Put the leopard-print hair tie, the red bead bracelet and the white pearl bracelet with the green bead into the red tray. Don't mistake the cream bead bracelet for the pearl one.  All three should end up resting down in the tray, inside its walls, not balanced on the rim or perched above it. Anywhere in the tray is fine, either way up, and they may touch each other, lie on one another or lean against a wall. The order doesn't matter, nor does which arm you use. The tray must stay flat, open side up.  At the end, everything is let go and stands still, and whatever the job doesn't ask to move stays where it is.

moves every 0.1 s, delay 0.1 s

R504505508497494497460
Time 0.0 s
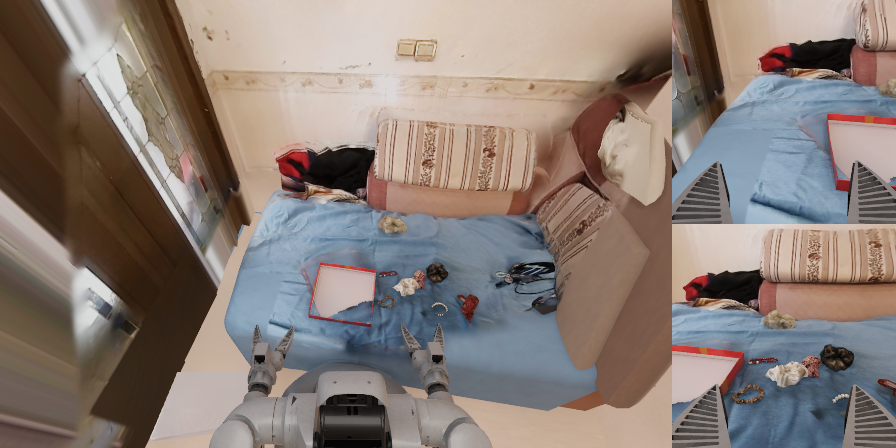C549 R571776374502535593600500498119e549728213 L441777373502538592600500498119e437722211

R507509516493488495460
R506508522492484494479
R505507524493484494500
R506509524493484494500
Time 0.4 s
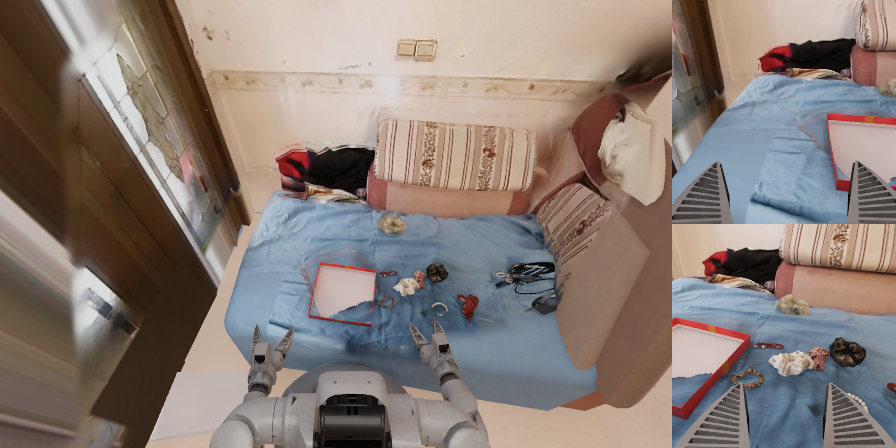C549 R575781379490545589599493515077e562742222 L441777373502538592600500498119e437722211

R508510522492483494500
R510511521492483493500
R510511521493484493500
R511512519492484493500
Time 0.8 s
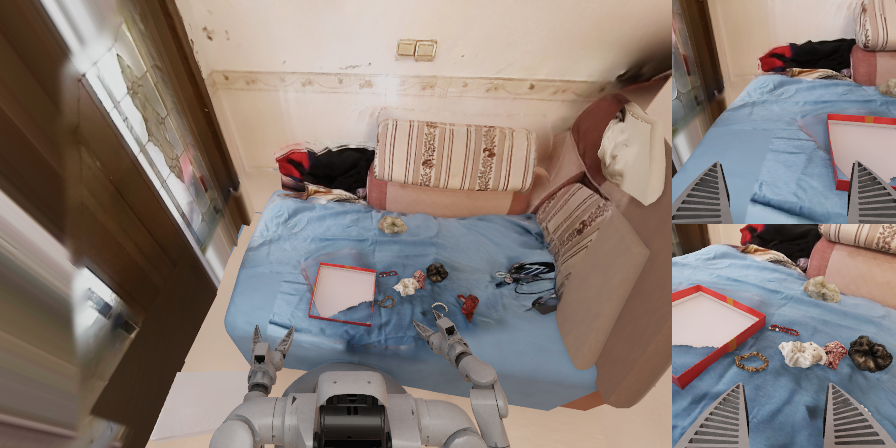C549 R579787386475557578592488538077e587754240 L441777373502538592600500498119e437722211

R514513518492483493500e560486545
R515514516492483493500
R515514515492484492500
R515514514492484492500
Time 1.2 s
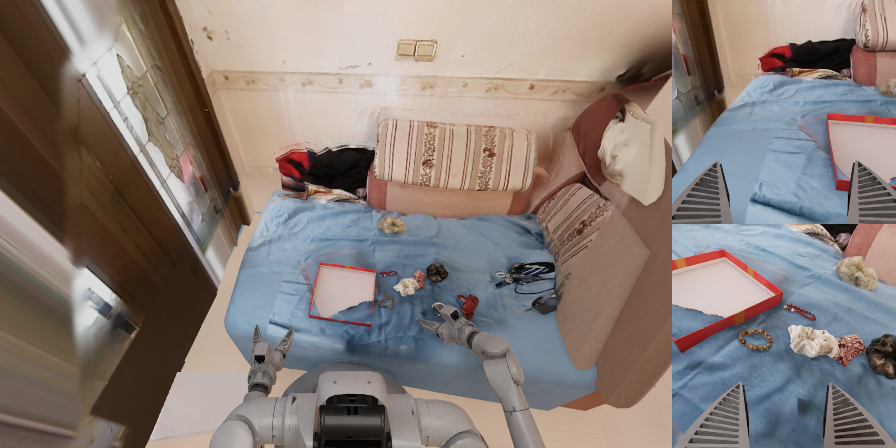C549 R585793392464569564580486559077e609750257 L441777373502538592600500498119e437722211

R517514513492483492500
R519513514492483492500
R519512516493484492500
R519511518493484492500
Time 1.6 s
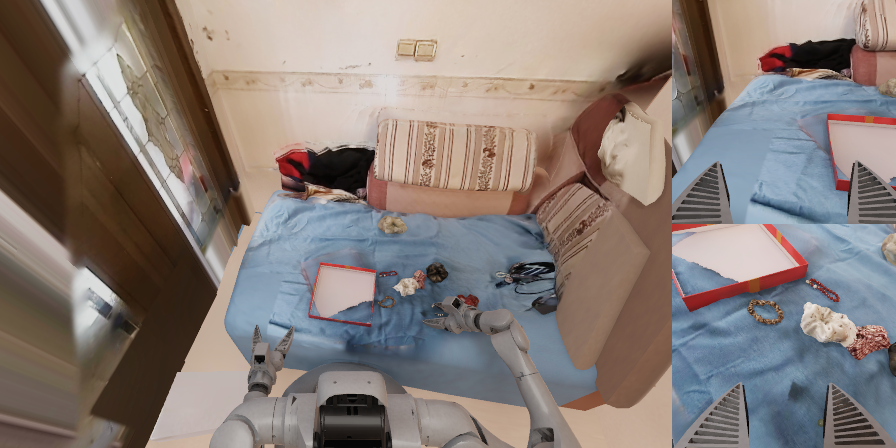C549 R590801395458579545562489577077e622739274 L441777373502538592600500498119e437722211

R520509519493484492500
R521504522494484492500
R522498526495485492500
R518486527500491495500e497499537
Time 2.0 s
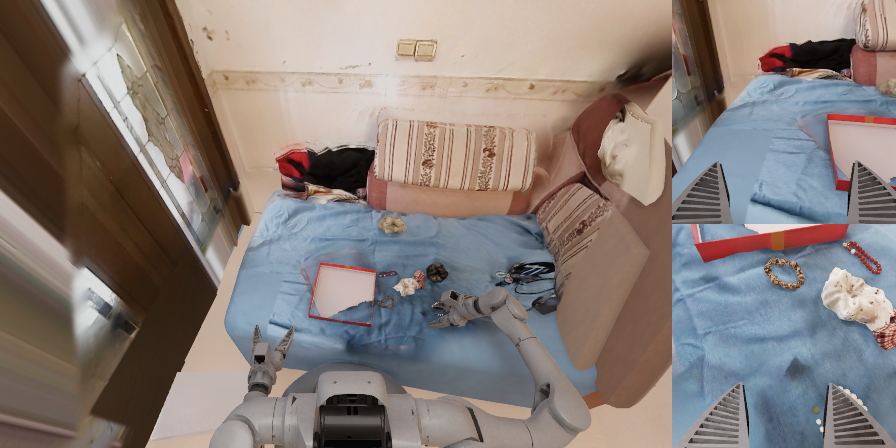C549 R596812396458588522542497591077e628729293 L441777373502538592600500498119e437722211

R515484530501491495500e490511537
R508496521498491497500
R505493523499492498500
R503494519500494498500
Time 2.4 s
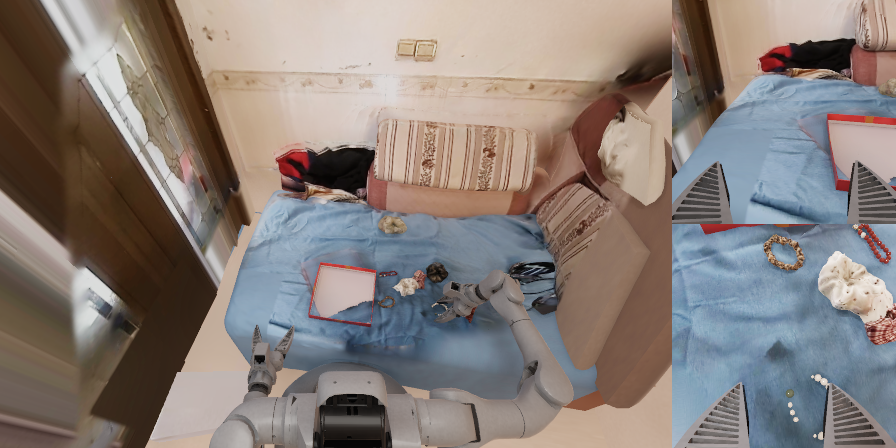C549 R602812402462592512530500595077e625731306 L441777373502538592600500498119e437722211

R504493516501496499500
R505495512
R505495510501498500500
R503499506
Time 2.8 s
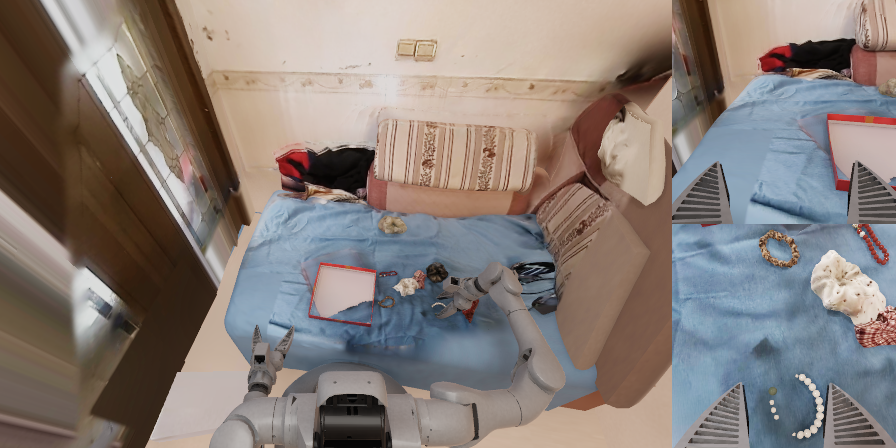C549 R604812406463592510525500597077e624730313 L441777373502538592600500498119e437722211

R502497508500499500500
R501500506499499499500
R501496507
R500495506
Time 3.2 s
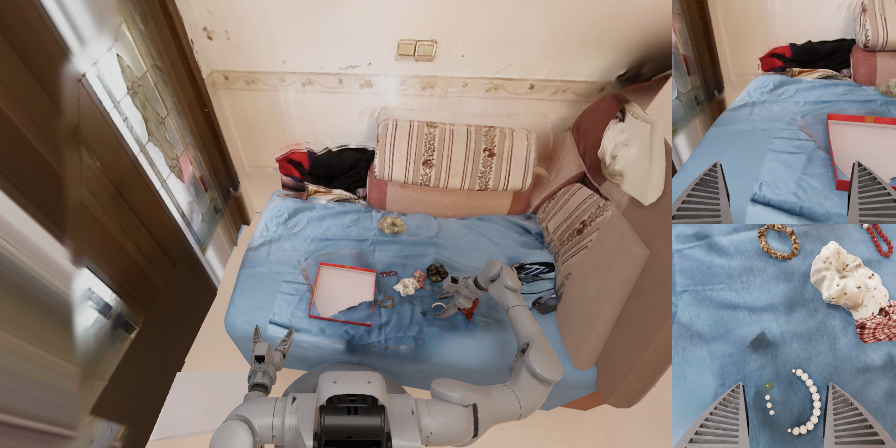C549 R605813407464593508523501597077e623729316 L441777373502538592600500498119e437722211

R499498502
hold
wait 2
R499503500
R500505499
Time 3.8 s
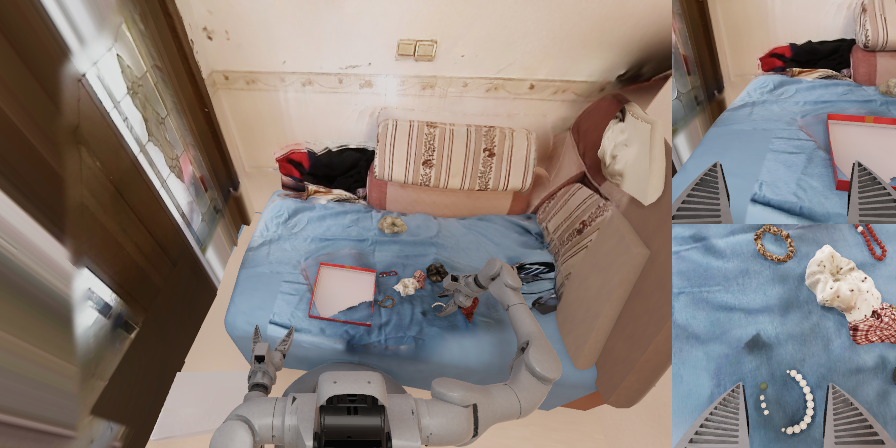C549 R605813408464593508523500597077e623728317 L441777373502538592600500498119e437722211

R501506500
R501505500
R501506499e502495500
R502507499e503494500
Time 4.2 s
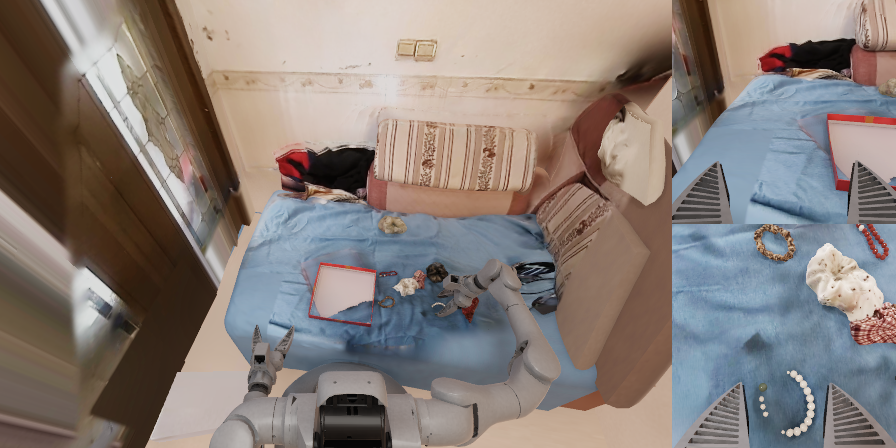C549 R605815408464593508523501597078e623729318 L441777373502538592600500498119e437722211

R504500505
R503500504
R501503501
R500505501
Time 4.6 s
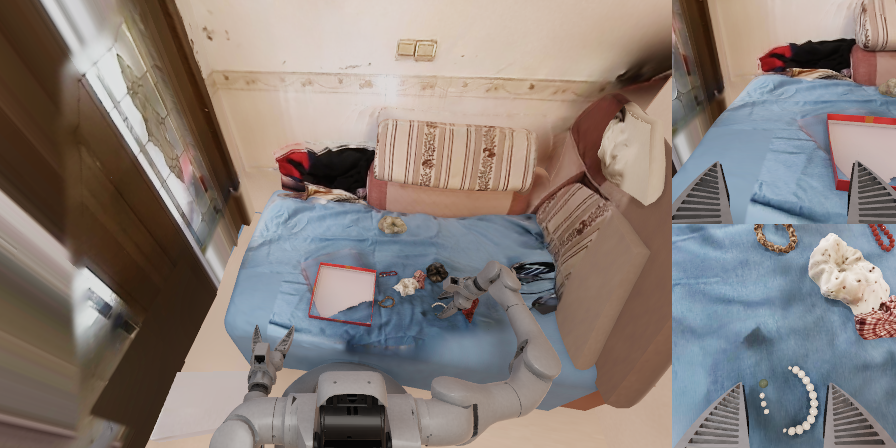C549 R606816408464593508523501597078e623728317 L441777373502538592600500498119e437722211

R500506500
R501506500
R501505500e502495502
R500505500e502494501
